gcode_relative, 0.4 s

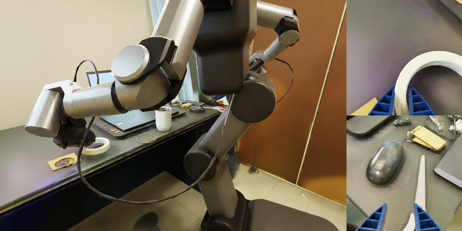R 74 -401 75, 71 26 -65, 37 -93 4, 31. L 389 315 30, 42 -54 -73, -79 -61 0, 14. Camera -188 720 378, 42 -84 -35, -90 -44 0

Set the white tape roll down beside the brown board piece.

T1 G91 G1 X-17.3 Y-20.1 Z-4.8 A1.3 B0.4 C-3.6 S31.9
T2 G91 G1 X0.2 Y3.9 Z-9.1 A-0.2 B0.0 C0.3 S0.0
